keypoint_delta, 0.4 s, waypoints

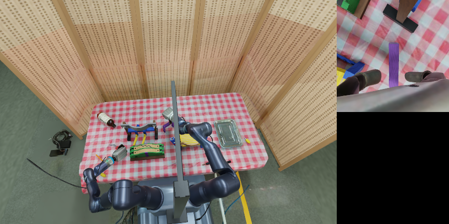R -27 1140 701, -13 99 -8, -57 -1 82, 36, tips -11 90 122, -27 120 149, -30 76 98, -43 78 82, -58 81 72. L -400 1238 504, -41 74 54, 89 18 43, 37, tips -2 89 122, 15 118 148, 17 78 90, 32 83 76, 51 85 69. Camera 1282, -2 83 56, 100 2 0

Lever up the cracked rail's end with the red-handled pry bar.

R500500500502500496497500503t500501499i500500500l500500500 L499498511497513480515527465i500501500
